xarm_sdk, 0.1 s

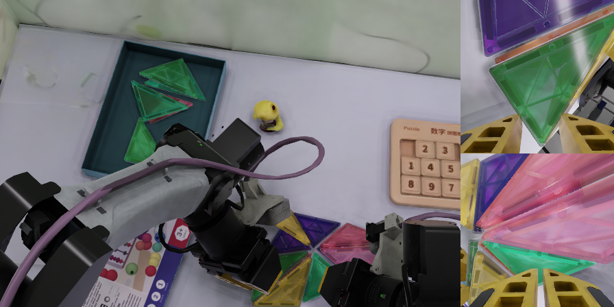R 180 -124 27, 23 54 -81, -18 -80 -58, 4. L 170 -25 41, -46 -53 -71, -19 -72 66, 27. Camera 56 -2 817, 35 4 -94, 11 -99 0
right.set_servo_cartesian([180.4, -123.8, 27.3, -144.5, -5.2, -16.3])
right.set_gripper_position(32)
left.set_servo_cartesian([169.9, -25.1, 40.7, 137.0, 13.5, -26.8])
left.set_gripper_position(246)

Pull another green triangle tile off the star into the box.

right.set_servo_cartesian([181.5, -123.0, 24.2, -144.6, -5.1, -16.7])
right.set_gripper_position(33)
left.set_servo_cartesian([172.7, -24.4, 46.5, 137.0, 13.5, -26.9])
left.set_gripper_position(112)
